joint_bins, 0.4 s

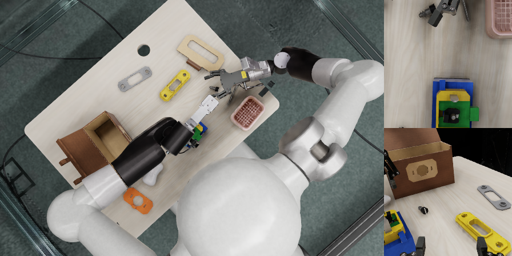R joints 8 59 -63 -67 65 -48 50, 306 -226 106, 43 89 -15, 89 -45 -11, 63. L joints -70 13 104 -103 -102 67 35, 236 -42 131, 0 -12 -99, -99 -14 2, 68. Camera 182 -22 1421, 5 -4 -100, -67 -74 0

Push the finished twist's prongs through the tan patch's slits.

128 128 128 127 128 128 127 234 109 121 150 129 114 121 126 253
